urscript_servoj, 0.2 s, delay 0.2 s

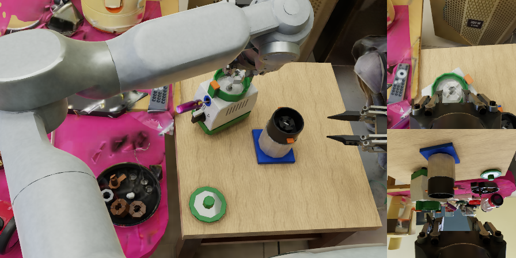R joints -124 -6 66 100 -110 -20 50, 410 -209 184, 26 90 -34, -96 28 0, 45. L joints -23 -70 53 -92 -150 21 -84, 549 -32 171, 38 -5 -92, -6 -100 3, 35. Camera 3 205 869, 50 -16 -85, -9 -99 14
servoj([-2.1724, -0.1040, 1.1433, 1.7437, -1.9234, -0.3538, 0.8758]) # right
rq_move(136) # right
servoj([-0.3932, -1.2190, 0.9248, -1.6059, -2.6186, 0.3605, -1.4670]) # left
rq_move(163) # left

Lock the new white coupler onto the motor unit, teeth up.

rq_move(133) # right
servoj([-0.4484, -1.2280, 1.0366, -1.5819, -2.6449, 0.3259, -1.4027]) # left
rq_move(255) # left
